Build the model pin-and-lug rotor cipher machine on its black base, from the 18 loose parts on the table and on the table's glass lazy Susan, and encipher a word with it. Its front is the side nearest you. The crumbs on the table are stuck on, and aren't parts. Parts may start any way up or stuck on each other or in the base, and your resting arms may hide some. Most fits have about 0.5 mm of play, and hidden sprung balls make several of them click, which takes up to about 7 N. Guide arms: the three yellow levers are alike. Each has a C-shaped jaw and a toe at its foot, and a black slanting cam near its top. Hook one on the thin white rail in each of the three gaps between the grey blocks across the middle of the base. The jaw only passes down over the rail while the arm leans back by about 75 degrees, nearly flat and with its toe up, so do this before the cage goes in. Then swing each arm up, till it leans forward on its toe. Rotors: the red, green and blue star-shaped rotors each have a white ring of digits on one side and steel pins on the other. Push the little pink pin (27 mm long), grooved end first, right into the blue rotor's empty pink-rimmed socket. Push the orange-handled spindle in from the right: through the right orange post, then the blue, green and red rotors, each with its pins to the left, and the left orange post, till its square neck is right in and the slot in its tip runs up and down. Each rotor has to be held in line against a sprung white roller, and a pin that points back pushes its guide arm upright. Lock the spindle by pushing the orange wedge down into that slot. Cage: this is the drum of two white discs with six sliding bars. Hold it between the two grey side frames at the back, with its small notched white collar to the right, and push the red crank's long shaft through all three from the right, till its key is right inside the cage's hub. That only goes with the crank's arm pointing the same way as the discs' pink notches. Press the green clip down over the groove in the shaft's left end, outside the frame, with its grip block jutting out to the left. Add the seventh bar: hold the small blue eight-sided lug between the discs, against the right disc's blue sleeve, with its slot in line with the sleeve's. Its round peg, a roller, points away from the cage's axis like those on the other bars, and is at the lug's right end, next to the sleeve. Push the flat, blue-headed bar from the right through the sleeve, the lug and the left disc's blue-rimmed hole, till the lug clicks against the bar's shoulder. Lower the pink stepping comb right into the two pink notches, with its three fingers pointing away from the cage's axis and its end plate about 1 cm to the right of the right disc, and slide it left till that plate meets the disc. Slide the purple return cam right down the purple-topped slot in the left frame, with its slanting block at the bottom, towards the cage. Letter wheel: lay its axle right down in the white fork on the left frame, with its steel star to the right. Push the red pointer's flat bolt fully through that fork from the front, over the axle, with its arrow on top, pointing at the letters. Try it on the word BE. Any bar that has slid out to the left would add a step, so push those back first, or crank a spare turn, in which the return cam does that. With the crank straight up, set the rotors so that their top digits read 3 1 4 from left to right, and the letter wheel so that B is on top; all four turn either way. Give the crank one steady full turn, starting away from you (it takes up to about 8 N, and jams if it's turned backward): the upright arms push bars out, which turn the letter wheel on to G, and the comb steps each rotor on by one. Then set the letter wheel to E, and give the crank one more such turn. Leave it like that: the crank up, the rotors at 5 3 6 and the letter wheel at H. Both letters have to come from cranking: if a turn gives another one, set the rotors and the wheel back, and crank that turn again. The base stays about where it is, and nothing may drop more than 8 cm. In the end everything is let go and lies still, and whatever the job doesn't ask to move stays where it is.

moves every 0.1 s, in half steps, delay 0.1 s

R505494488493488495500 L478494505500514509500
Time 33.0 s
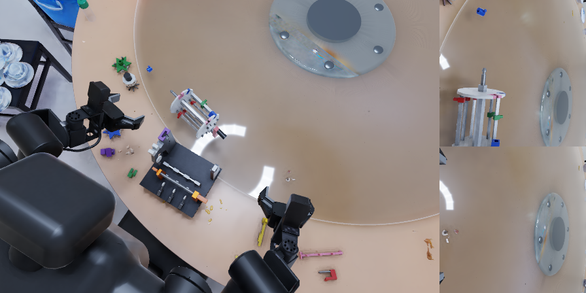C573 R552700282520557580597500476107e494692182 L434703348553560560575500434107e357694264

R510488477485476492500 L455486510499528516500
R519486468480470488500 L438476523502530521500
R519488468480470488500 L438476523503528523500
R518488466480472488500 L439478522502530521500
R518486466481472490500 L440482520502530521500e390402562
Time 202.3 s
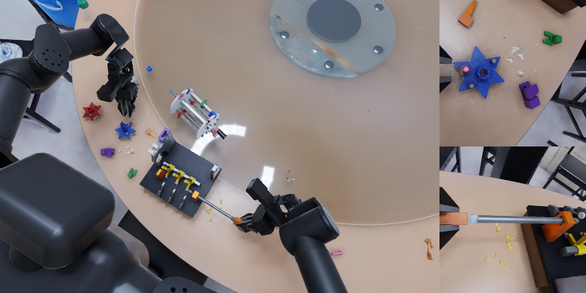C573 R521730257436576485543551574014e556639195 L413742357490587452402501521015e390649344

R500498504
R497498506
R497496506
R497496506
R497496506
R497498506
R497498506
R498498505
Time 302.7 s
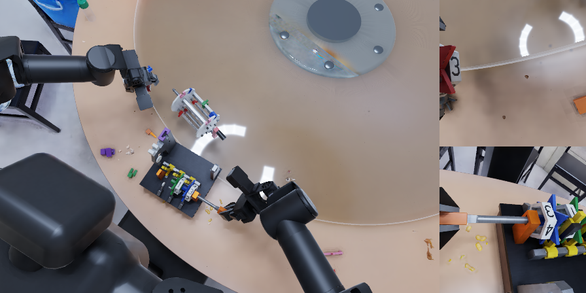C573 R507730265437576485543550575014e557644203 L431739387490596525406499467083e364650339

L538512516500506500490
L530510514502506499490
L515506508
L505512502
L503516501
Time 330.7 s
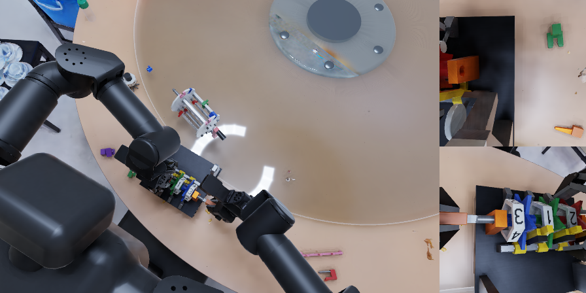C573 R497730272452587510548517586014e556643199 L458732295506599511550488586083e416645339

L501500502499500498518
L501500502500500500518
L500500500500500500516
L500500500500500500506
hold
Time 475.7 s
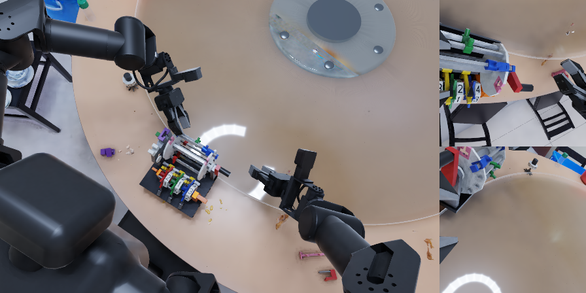C573 R535712297454567559583556502043e556603219 L468703329535562430474435429047e382626346

R527504475498524492500 L430490518514496509500
R525506474498522492500 L431492515514496509500
R526506473496522493500 L430496514515494508500
R527506470495524491500 L430498512516494510500
R526506471495524491500 L430500509514496509500
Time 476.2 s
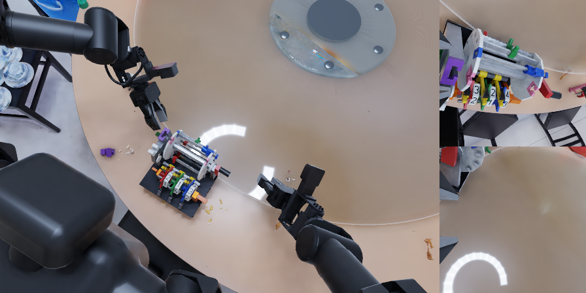C573 R542715289473573563586548482043e556603208 L450703332532573440483442420047e366621343

R523508470496524493500 L432502508514496509500
R525510469495524491500e497504463 L429508506514494509500
R524512467495522491500e496506466 L430506505514496509500
R523508470498522492500 L429510503514496509500
R526510468497524490500 L432512504515494508500
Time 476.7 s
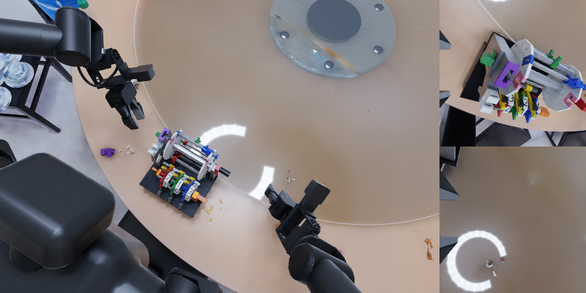C573 R550718281493577564584539462043e555603201 L431706333527583451491451413047e351620337

R524512467495524491500 L433514501514494509500
R521514467496522493500 L434518498514496511500
R520514465496522493500 L433522496516496510500
R522516464495524491500 L434522494514494509500
R520516465495524491500 L437524492514494511500
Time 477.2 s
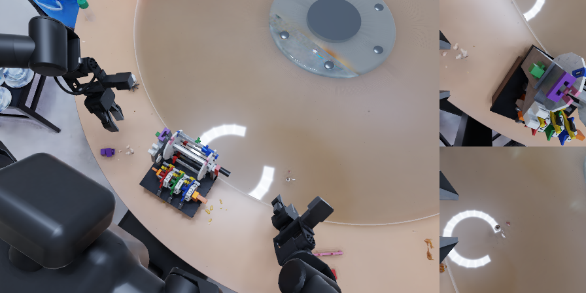C573 R556722273512579560577530444043e555604198 L415710333522590462498461408047e339623329

R518516466496524493500 L440530493516494510500
R517516464496522493500 L439530491516496510500
R517518464496522493500 L442536487514494511500
R519518463495524491500 L445540486517494511500
R517518464495524491500 L446544483515494512500
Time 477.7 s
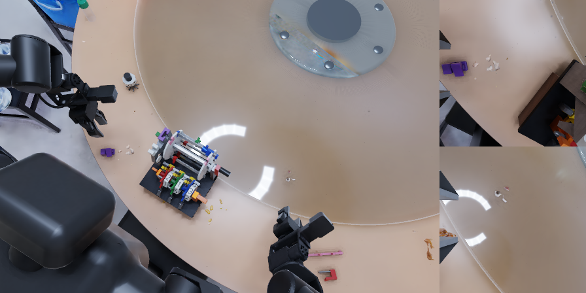C573 R563726263531580552566521428043e555609194 L400719331514596477506476403047e330629320

R516520465496524493500 L452550477515494512500
R516520465496524493500 L459556476518492513500
R517518464496522493500 L461556473516492514500
R517518467495522491500 L476560472513494511500
R518520466495524491500e492548468 L489566470512496510500
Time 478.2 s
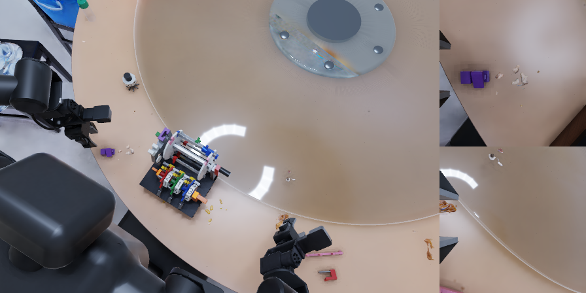C573 R568731254547579540551513415043e555619189 L390733326504600494514493401047e328633317

R516520469496524493500 L492568471510496511500
R520520465494528489500 L492540480504498507500
R524524459495532487500 L494514492
R521528458495534487500
R516526462496532488500
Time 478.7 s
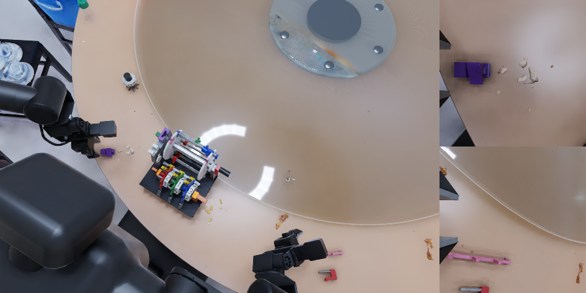C573 R573737243563575520527503404043e551632181 L389741322500600498516498401047e332633322

R511516478498522492500
R510512484500514496500
R511510486500510496500
R509510486500510496500
R505510488499508498500
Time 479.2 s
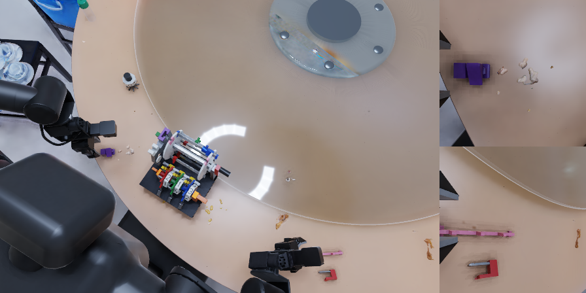C573 R575741237569572509513499401043e547643176 L389741322500600498516498401047e332632322

R504508491499506498500
R505506493
R503506494501504497500
R503506494
R503506492499504498500
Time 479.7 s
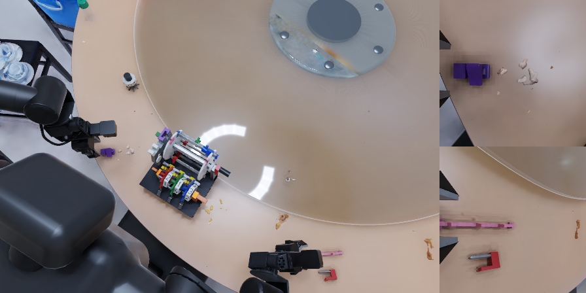C573 R576742235570571506510498401043e545646175 L389742322500600498516498401047e332632323

R504502495
hold
hold
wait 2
L500520500
L499538498
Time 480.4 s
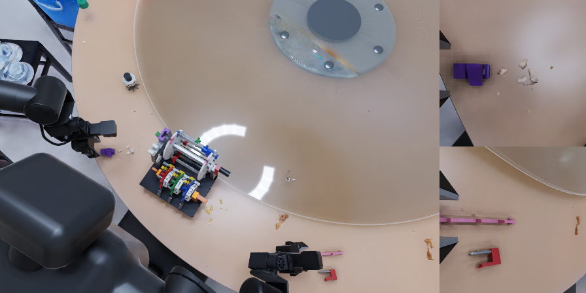C573 R577743234571570505509498400043e545647175 L390743323501600499516499401047e333633324

L495542494497500504500
L495532494
L496526497
L495522496
L496518497
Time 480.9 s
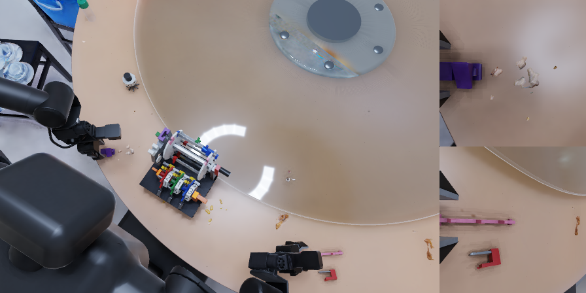C573 R577743234571570505509498400043e545647175 L390750323499600498517498401047e338634328

L496514497
L497512499
L496512497
L496514497
L496512497
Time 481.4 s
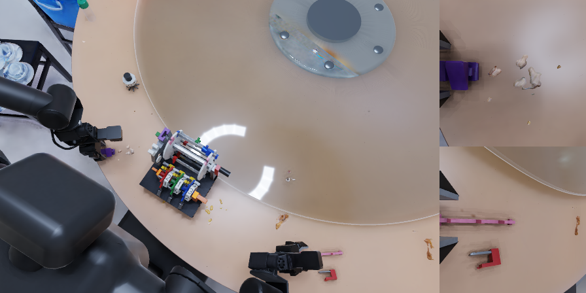C573 R577743234571570505509498400043e545647175 L390754322499600498517498401047e339635329

L497508499500500500460
L497502499500500500460
L498500496500500500464
L498500496500500500479
L499500498500500500479
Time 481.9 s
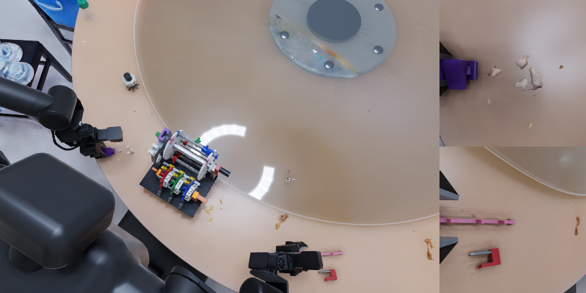C573 R577743234571570505509498400043e545647175 L389754322499600498517498401022e339635329

L499500498500500500479
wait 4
L500492500
L500484500
L501460502
L504442503
L509460504
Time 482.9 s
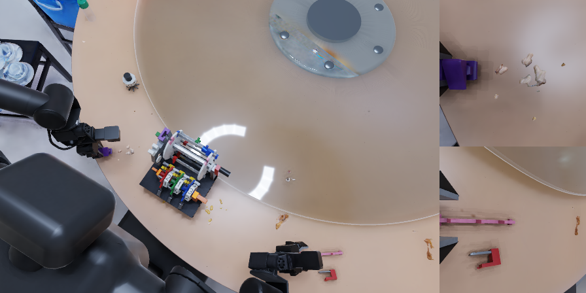C573 R577743234571570505509498400043e545647175 L389747322499600498516498401022e336634327

L507484505
hold
hold
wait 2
L522484516500486500490
L542470530500474500490
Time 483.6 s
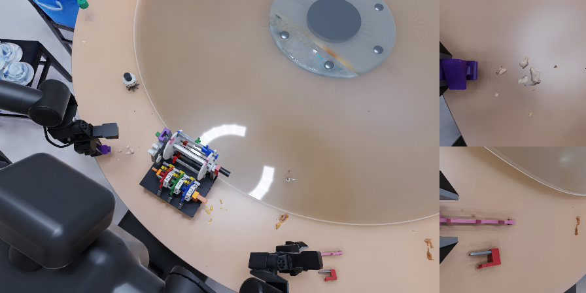C573 R577743234571570505509498400043e545647175 L390745322499600496521497402022e336632326

L556468547504468500490
L557472545503464501490
L558476542503464501490
L560478541503464501490
L538486525503478501490
